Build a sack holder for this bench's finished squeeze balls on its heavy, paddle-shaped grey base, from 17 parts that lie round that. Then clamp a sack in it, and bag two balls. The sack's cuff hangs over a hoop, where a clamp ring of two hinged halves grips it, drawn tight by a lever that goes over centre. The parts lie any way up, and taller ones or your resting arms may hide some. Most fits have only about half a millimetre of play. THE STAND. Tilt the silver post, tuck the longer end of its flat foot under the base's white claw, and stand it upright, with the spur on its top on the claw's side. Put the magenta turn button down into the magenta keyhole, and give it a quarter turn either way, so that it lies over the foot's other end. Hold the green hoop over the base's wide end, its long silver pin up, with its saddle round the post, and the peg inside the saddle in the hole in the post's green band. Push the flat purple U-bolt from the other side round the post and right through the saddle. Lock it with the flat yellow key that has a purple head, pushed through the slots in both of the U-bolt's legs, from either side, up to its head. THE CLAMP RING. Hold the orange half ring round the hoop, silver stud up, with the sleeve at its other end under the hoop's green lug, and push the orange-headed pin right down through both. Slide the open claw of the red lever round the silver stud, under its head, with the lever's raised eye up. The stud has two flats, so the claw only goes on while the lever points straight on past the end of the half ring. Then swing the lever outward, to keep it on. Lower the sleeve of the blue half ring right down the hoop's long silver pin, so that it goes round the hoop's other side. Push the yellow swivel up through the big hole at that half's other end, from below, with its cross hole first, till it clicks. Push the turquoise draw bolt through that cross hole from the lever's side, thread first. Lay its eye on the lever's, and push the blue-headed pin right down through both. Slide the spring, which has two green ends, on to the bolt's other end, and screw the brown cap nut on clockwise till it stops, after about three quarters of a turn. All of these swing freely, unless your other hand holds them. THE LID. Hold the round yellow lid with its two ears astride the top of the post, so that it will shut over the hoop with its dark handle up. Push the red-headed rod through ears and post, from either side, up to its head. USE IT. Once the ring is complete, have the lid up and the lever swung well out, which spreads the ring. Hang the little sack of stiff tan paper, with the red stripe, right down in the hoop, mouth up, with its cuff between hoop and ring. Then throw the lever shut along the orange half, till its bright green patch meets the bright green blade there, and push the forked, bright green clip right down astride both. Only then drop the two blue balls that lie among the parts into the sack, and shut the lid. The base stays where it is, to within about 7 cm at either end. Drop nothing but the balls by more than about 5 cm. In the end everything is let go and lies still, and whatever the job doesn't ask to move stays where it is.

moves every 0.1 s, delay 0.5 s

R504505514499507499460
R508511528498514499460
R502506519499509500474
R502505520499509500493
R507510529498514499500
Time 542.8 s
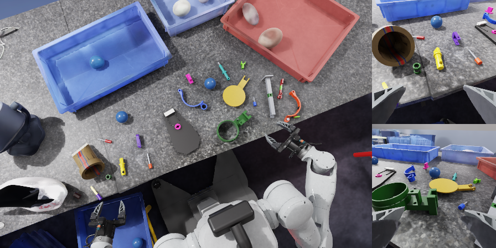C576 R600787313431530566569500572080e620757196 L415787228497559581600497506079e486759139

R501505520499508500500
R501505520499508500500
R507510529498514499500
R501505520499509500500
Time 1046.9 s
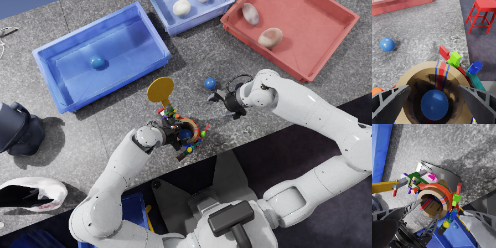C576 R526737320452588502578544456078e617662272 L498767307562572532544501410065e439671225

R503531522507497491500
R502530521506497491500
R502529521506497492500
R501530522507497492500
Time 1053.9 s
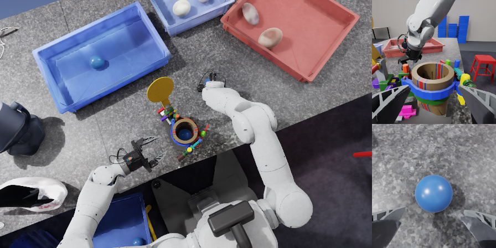C576 R530803373503587549600499495078e551688294 L472760289581523554555500417065e419693194

L497501499
hold
hold
hold
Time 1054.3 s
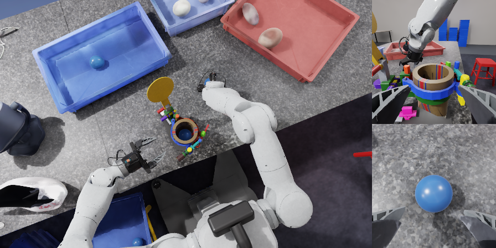C576 R530803373503587549600499495078e551688294 L471759288582519555555500417065e418694193

hold
R501504509
R501507516500499499500
R502506513
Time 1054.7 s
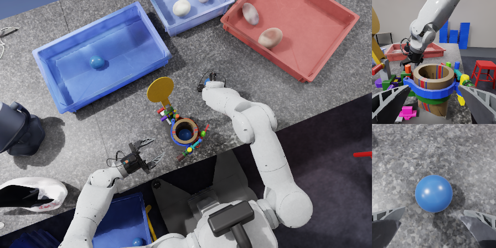C576 R530803373503587549600499495078e551689294 L470760288581517556556500417065e418695192

R501508509
R501510508
R501510507
R501508506
R501504504e495507499
R501504503e495505499
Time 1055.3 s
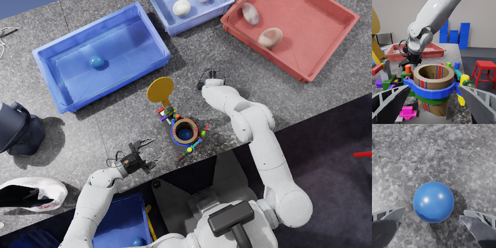C576 R530806377504587549600498496078e551693296 L470760288581517556556500417065e418695192

R500503504
R500504503
R500504503
R500504503
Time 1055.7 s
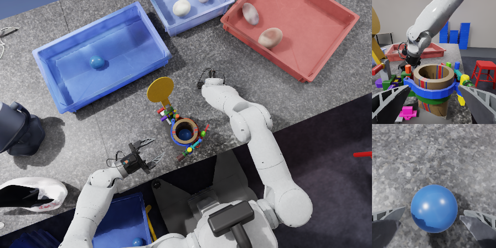C576 R530809379504587549600498496078e551697297 L470760288581517556556500417065e418695192

R500503504
R500502503500500500460
R501500502500500500460
R501500501500500500460
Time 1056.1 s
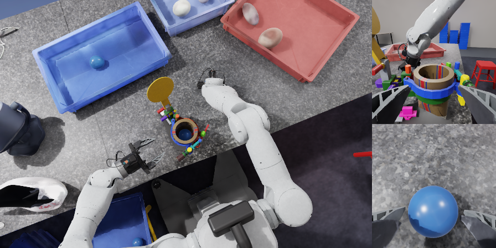C576 R530811380504587549600498496078e550700296 L470760288581517556556500417065e418695192

R500499501500500500460
R500499501500500500460
R500499501500500500460
hold
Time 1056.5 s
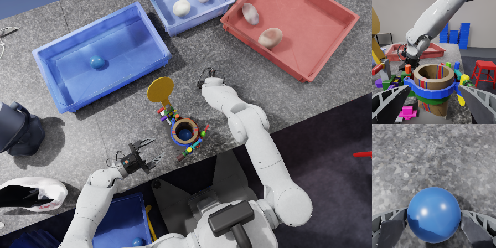C576 R530812381504587549600498496056e550701297 L470760288581517556556500417065e418695192

hold
hold
hold
L500503500
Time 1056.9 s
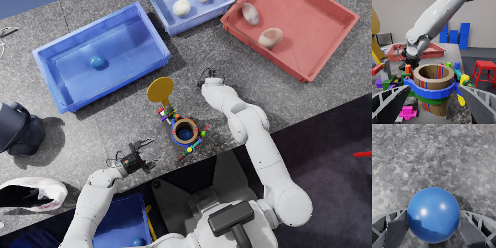C576 R530812381504587549600498496056e550701297 L470760288581517556556500417065e418695192

L500506500
L500508501
L499507501
L499507501
L500506501
L500505501
L500504501
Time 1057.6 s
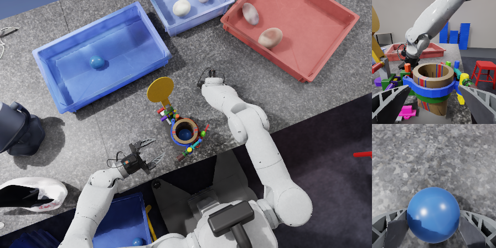C576 R530812381504587549600498496056e550701297 L470762288581517556556500417065e418696193

L499504501e499507499
L499504501e499508499
L499504501
L500505500
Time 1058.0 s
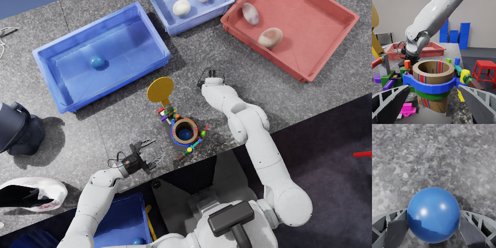C576 R530812381504587549600498496056e550701297 L470764288581517556556500417065e418697195

L500504501
L500504501
L499504501
L499504501
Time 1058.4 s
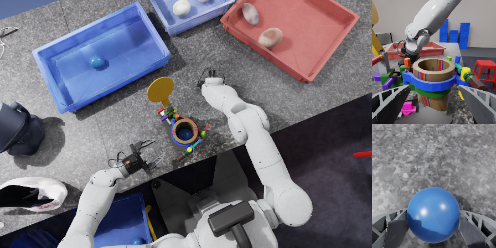C576 R530812381504587549600498496056e550701297 L470766288581517556556500417065e418699195

L500504501501501500500e499507500
L500502501e499507499
hold
hold
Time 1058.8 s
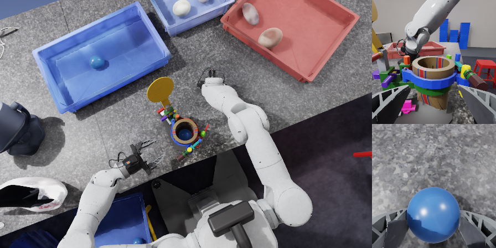C576 R530812381504587549600498496056e550701297 L470767288581517556556500417065e418700195

hold
hold
R499479497
R498457495
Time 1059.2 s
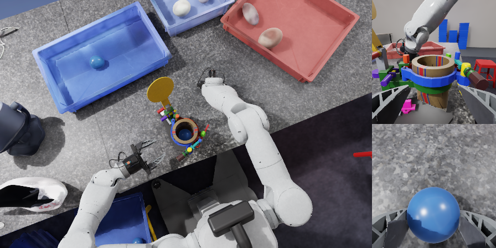C576 R530812381504587549600498496056e550700296 L470768288582516555556501417065e417701196

R492444490
R489446482
R487449476501500502490
R487449477
R487450476
R487451474e496461468
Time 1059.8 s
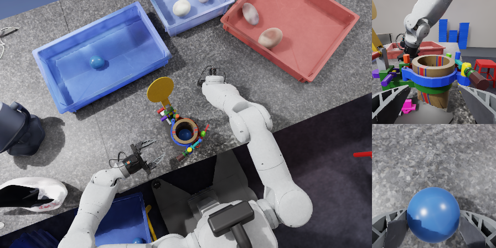C576 R530799379505587549600497496056e550690294 L470768288582517555556501417065e417701196

R485454470500501501490e496464466
R485456468
R484467468
R485476470
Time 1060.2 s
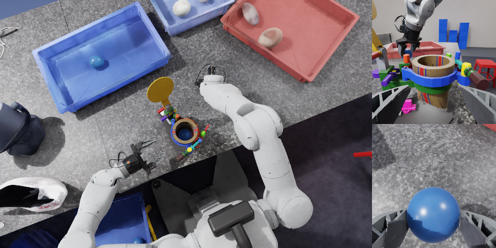C576 R526782370504587549600499495056e550673286 L470768288582517555556501417065e417701196

R487482471
R486487470501500501490
R485493468e505488484
R486496466e507490488
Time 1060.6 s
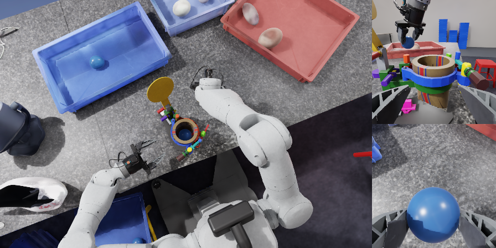C576 R519764356503587549600499494056e549659272 L470768288582517555556501417065e417701196

R484498466
R484499466
R485499466
R486499466501500501490e504494492
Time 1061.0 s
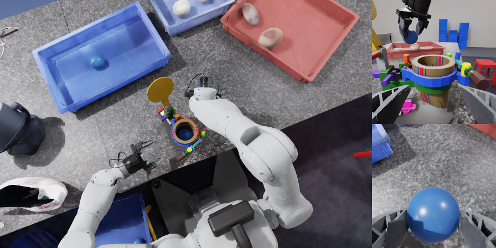C576 R514759346503587550600500494056e549654264 L470768288582517555556501417065e417701196

R486499466e506495495
R485501465
R485500466
R486500468
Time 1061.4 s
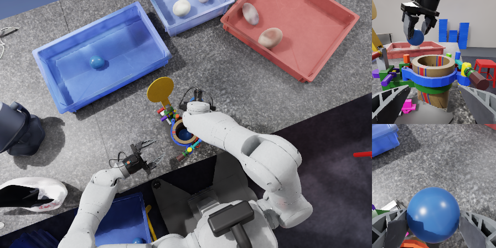C576 R507759330503587550600500494056e549650259 L470768288582517555556501417065e417701196

R487500471e502499500
R491500479e505500506
R494509486
R498514492
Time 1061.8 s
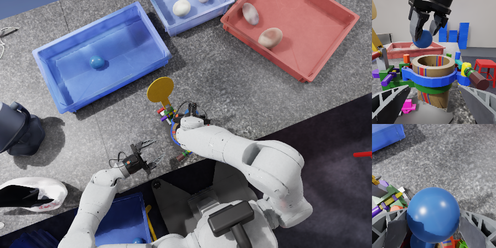C576 R502759317502586550600501493056e550649255 L470768288582517555556501417065e417701196

R499515493
R499513494e499506514
R500511495e501506516
R500510494
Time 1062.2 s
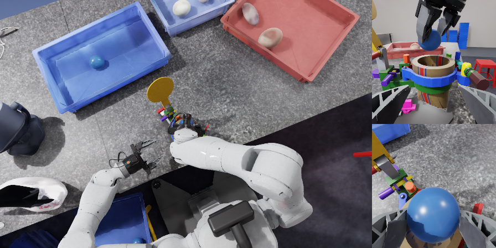C576 R497759309502586551600502493056e549649255 L470768288582517555556501417065e417701196

R500507496
R500506497
R500506497e501505510
R499507496e502505512
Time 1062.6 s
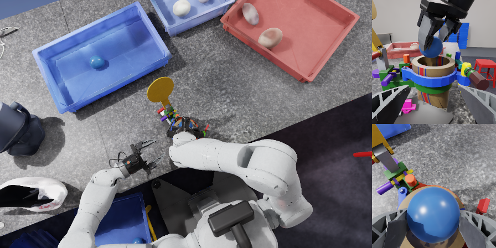C576 R497763308502586551600502494056e548650257 L470768288582517555556501417065e417701196

R500507495
R500504497
hold
hold
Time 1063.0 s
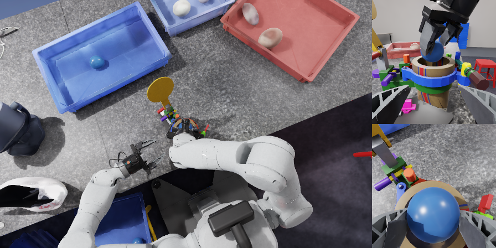C576 R496766307502586551600501494056e548652260 L470768288582517555556501417065e417701196

hold
R501501499500501500514
R501501499500501500509
R500501499500500500506
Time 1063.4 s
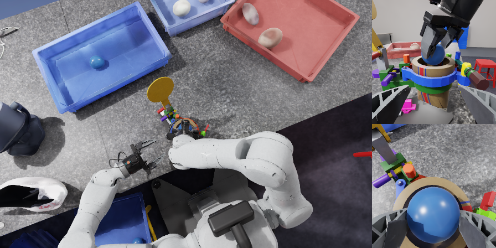C576 R496767306502586551600501493056e548653262 L470768288582517555556501417065e417701196

hold
hold
hold
hold
hold
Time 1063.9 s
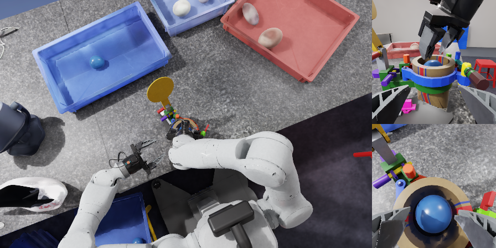C576 R496767306502586551600502493064e548653262 L470768288582517555556501417065e417701196

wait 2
R500482490
R500464481499500501500
R498455489496499507500
R501456499492499511500
R504458505490500513500
R505460507490500514500
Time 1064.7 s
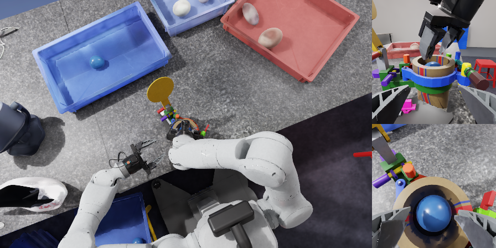C576 R497766304503587550600500492064e551651262 L470768288582517555556501417065e417701196

R506462508491500513500
R506462508490500513500
R505462508490500514500
R505461509490501514500
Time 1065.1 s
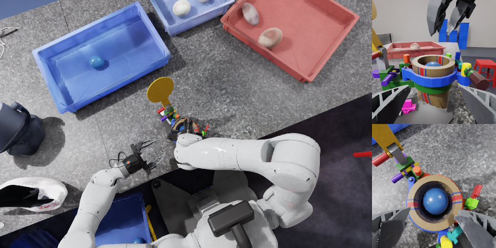C576 R497749300491591540599512494064e566646260 L470768288582517555556501417065e417701196

R505461508490501513500
R505461509490500514500
R503476506495500509500
R501491504499501503500e504500497
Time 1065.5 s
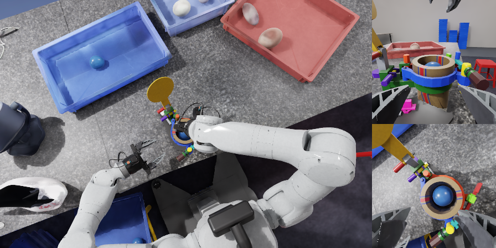C576 R499735302474593526595529492064e586646264 L470768288582517555556501417065e417701196

R500498501e498497496
R501498502
R500497502
R500498501
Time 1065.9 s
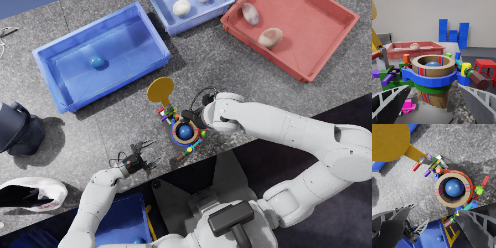C576 R501722305459590514589543487064e598649266 L470768288582517555556501417065e417701196

hold
hold
hold
hold
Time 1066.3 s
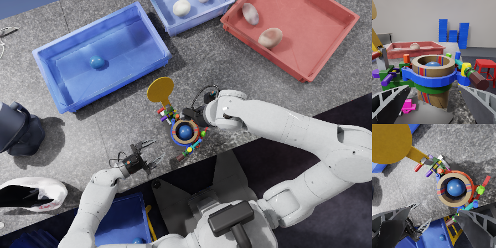C576 R501721305459590514589543487064e599649265 L470768288582517555556501417064e417701196

L496500500500499501500e500499497
L483499501500496502500e500497492
L467497502499493504500e500495484
L451495501499489505500e501494477
L440492499500486506500e502495471
L433491495499485505500e503498466
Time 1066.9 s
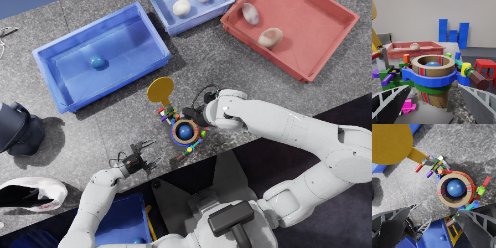C576 R501721305459590514589543487064e599649265 L469768288582517555556501417064e417701195

L431489492500484503500e504503464
L431489489500482501500e505509464
L437492487500482499500e506514465
L446495487501484497500e507521470
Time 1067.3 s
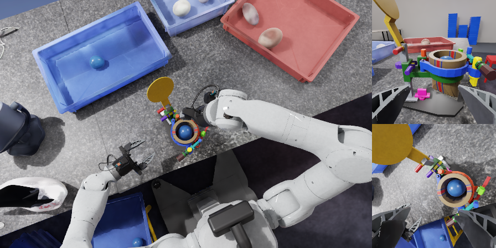C576 R501721305459590514589543487064e599649265 L451767288571523566567504426064e418700186

L455498489502486494500e506526476
L465501493502488492500e506528483
L476504497502491491500e505530488
L486504502503494491500e504530494
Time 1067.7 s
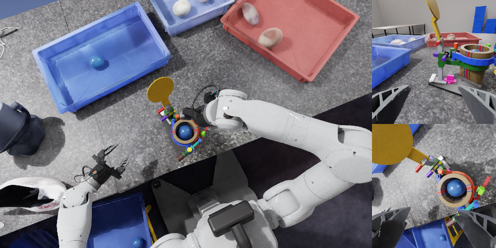C576 R501721305459590514589543487064e599649265 L424764283553525581583504444064e420703173

L492504506502496492500e503526499
L496503507502497493500e502521502
L499502507502498495500e501515503
L500501505501499497500e501509503
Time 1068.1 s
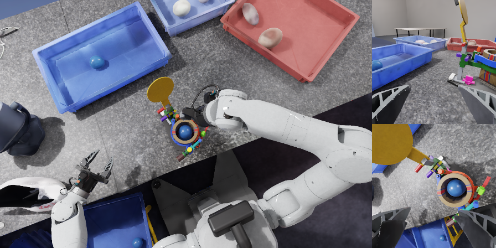C576 R501721305459590514589543487064e599649265 L409765280541519589591495459064e422713165

L500499503e500504502
hold
hold
hold
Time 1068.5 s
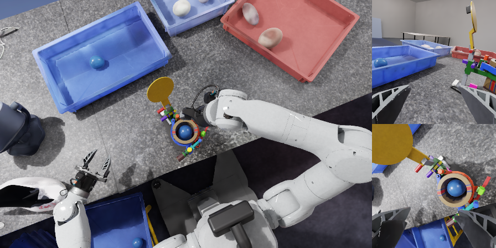C576 R501721305459590514589543487064e599649265 L407767282538513591592486463064e423722164

hold
hold
L500501501e500504501
L502502504500500497500e501508503
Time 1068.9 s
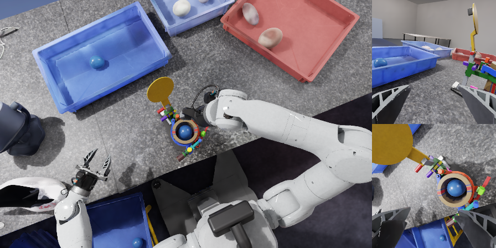C576 R501721305459590514589543487064e599649265 L407767283538512592592486463064e423724165

L504503508501500495500e501513506
L508505513501501493500e501519510
L513505520501503491500e501523516
L520503528502504490500e501524522
L527500536502506490500e500524529
L536495542502509490500e500522536
L543489547502512492500e500518543
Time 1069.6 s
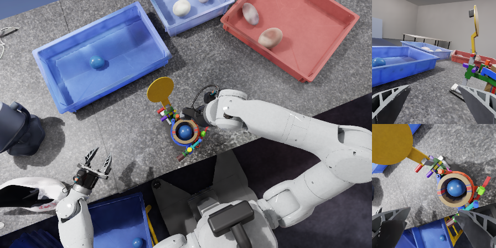C576 R501721305459590514589543487064e599649265 L409769286539509591591480463064e424729167

L550483549502514493500e500512548
L554477549501515495500e500505551
L556474546500516498500e501498551
L555471541500516501500e502492550
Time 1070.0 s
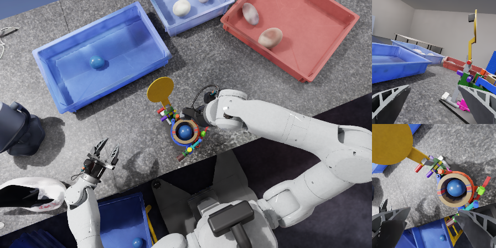C576 R501721305459590514589543487064e599649265 L418770297546502589584468456064e424737176

L550471535500515503500e503488546
L544474528500513504500e503485540
L536478521500510504500e503484532
L526484514500508504500e503487523
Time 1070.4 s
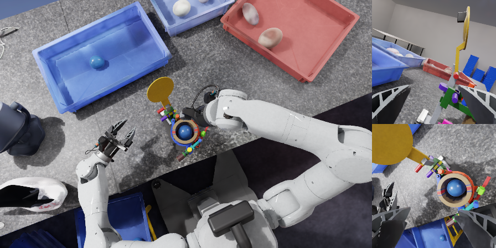C576 R501721305459590514589543487064e599649265 L442762318566496575569461438064e424741197

L515490508500505503500e502492514
L505497504e501496505
hold
hold
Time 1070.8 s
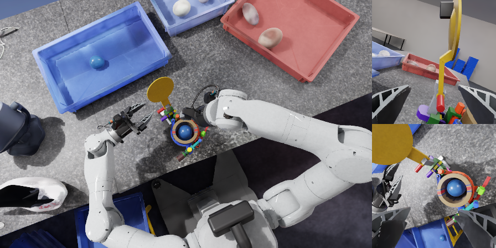C576 R501721305459590514589543487064e599649265 L461751330579499562558464427064e425737212

hold
hold
hold
hold
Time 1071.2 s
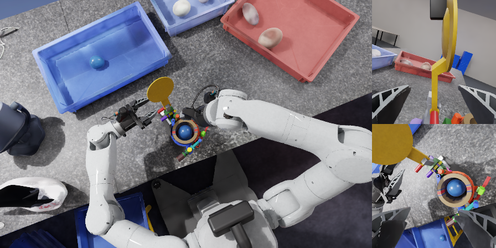C576 R501721305459590514589543487064e599649265 L464749332581502559555465424064e426734217

L504500502500500500460
L507500504501500500460
L508501504501500500474
L508501503501500500493
L506502502
L506502502
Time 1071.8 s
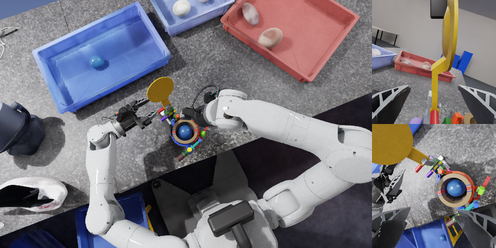C576 R501721305459590514589543487064e599649265 L464749333581502559555465425051e426734218

L505501503
L505501503
L505501503
L504502502
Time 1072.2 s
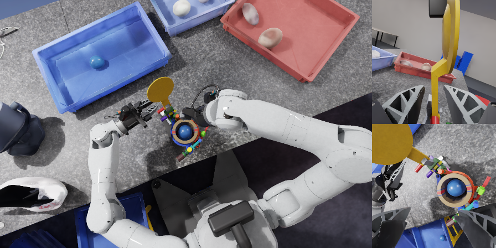C576 R501721305459590514589543487064e599649265 L467749334581501559555466424025e427734219

L503502502
L503502502
L504501502
L503501502
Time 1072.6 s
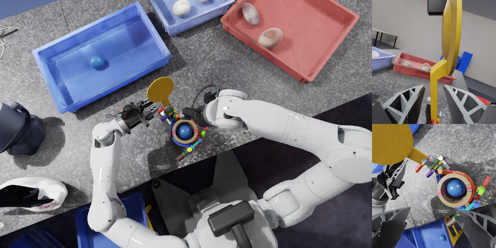C576 R501721305459590514589543487064e599649265 L469749335581500559555466424025e427735219

L504501502
L504501503
L504501503
L503501503
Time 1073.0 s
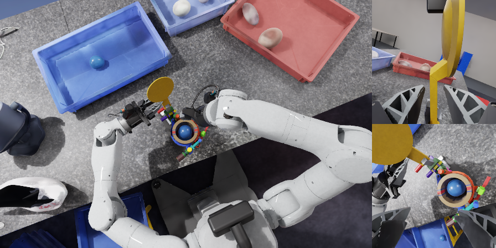C576 R501721305459590514589543487064e599649265 L470749336581500559555466424025e428735220

L503501502
L502501501500500500475
L501501500500500500475
L501501500500500500488
